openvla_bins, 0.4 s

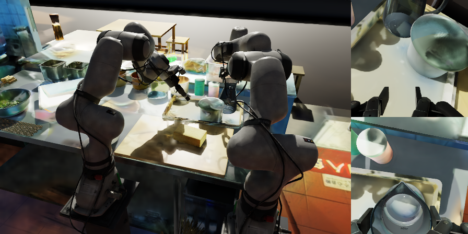R 328 -207 1572, 2 66 75, 100 3 -5, 84. L 70 -114 1588, 64 71 30, 13 29 -95, 44. Camera 865, 0 -84 -54

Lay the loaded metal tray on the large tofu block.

132 93 102 127 128 131 255 114 117 133 109 87 120 70
